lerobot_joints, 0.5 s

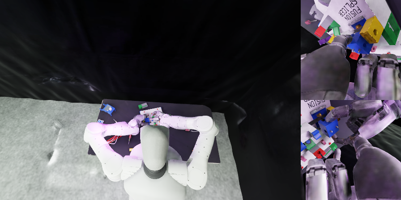R joints 115 -21 -44 100 -9 -32 -18, 459 43 164, -2 73 -68, -84 36 42, 29, tips -40 -75 199, -36 -111 197, -18 -75 99, 1 -78 91, 19 -87 80. L joints 90 -48 -28 106 -73 -25 -39, 458 82 91, 16 -48 -86, 95 32 0, 38, tips -45 73 198, -45 122 199, -17 75 101, 3 76 93, 21 82 84. Camera -86 36 1324, 53 2 -85, 8 -100 2
{"right_j1.pos": 114.8, "right_j2.pos": -21.1, "right_j3.pos": -43.9, "right_j4.pos": 100.5, "right_j5.pos": -8.9, "right_j6.pos": -32.2, "right_j7.pos": -18.0, "right_grip.pos": 31, "right_thumb_x.pos": -39.8, "right_thumb_y.pos": -75.5, "right_thumb_z.pos": 199.3, "right_index_x.pos": -35.7, "right_index_y.pos": -110.9, "right_index_z.pos": 197.3, "right_middle_x.pos": -17.6, "right_middle_y.pos": -74.7, "right_middle_z.pos": 98.9, "right_ring_x.pos": 1.1, "right_ring_y.pos": -78.3, "right_ring_z.pos": 90.5, "right_little_x.pos": 19.3, "right_little_y.pos": -86.8, "right_little_z.pos": 80.1, "left_j1.pos": 89.8, "left_j2.pos": -48.0, "left_j3.pos": -28.4, "left_j4.pos": 106.0, "left_j5.pos": -72.9, "left_j6.pos": -25.0, "left_j7.pos": -38.9, "left_grip.pos": 40, "left_thumb_x.pos": -45.4, "left_thumb_y.pos": 73.4, "left_thumb_z.pos": 198.2, "left_index_x.pos": -44.9, "left_index_y.pos": 121.5, "left_index_z.pos": 199.4, "left_middle_x.pos": -16.6, "left_middle_y.pos": 74.8, "left_middle_z.pos": 100.8, "left_ring_x.pos": 2.8, "left_ring_y.pos": 75.5, "left_ring_z.pos": 92.7, "left_little_x.pos": 20.6, "left_little_y.pos": 82.5, "left_little_z.pos": 84.1}

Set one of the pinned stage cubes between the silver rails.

{"right_j1.pos": 114.8, "right_j2.pos": -21.1, "right_j3.pos": -43.9, "right_j4.pos": 100.5, "right_j5.pos": -8.9, "right_j6.pos": -32.2, "right_j7.pos": -18.0, "right_grip.pos": 34, "right_thumb_x.pos": -39.7, "right_thumb_y.pos": -75.9, "right_thumb_z.pos": 199.1, "right_index_x.pos": -35.5, "right_index_y.pos": -110.2, "right_index_z.pos": 197.1, "right_middle_x.pos": -17.6, "right_middle_y.pos": -74.7, "right_middle_z.pos": 98.9, "right_ring_x.pos": 1.1, "right_ring_y.pos": -78.3, "right_ring_z.pos": 90.5, "right_little_x.pos": 19.3, "right_little_y.pos": -86.8, "right_little_z.pos": 80.1, "left_j1.pos": 93.0, "left_j2.pos": -46.9, "left_j3.pos": -32.9, "left_j4.pos": 107.4, "left_j5.pos": -71.4, "left_j6.pos": -28.1, "left_j7.pos": -39.4, "left_grip.pos": 35, "left_thumb_x.pos": -45.4, "left_thumb_y.pos": 73.3, "left_thumb_z.pos": 198.2, "left_index_x.pos": -44.9, "left_index_y.pos": 121.5, "left_index_z.pos": 199.4, "left_middle_x.pos": -16.6, "left_middle_y.pos": 74.8, "left_middle_z.pos": 100.8, "left_ring_x.pos": 2.8, "left_ring_y.pos": 75.5, "left_ring_z.pos": 92.7, "left_little_x.pos": 20.6, "left_little_y.pos": 82.5, "left_little_z.pos": 84.1}
